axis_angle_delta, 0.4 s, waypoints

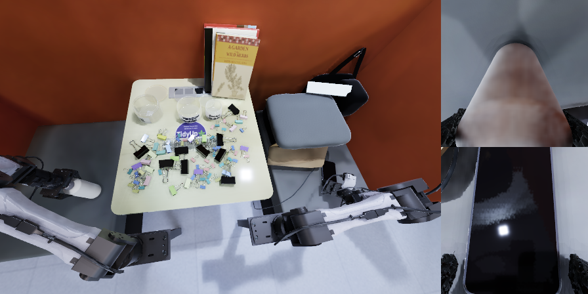R 144 -689 26, 62 -20 -76, -34 -94 -2, 93. L 258 581 116, -2 -2 -100, 96 -27 -1, 72. Camera 50 0 851, 41 -11 -90, -13 -99 6

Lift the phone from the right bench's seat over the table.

right position: 0.3 -0.3 -1.2; rotation: -0.12 0.90 -0.41 1.1; gripper: 9.4
left position: 0.1 0.1 -0.3; rotation: 0.68 -0.73 -0.01 0.8; gripper: 3.0
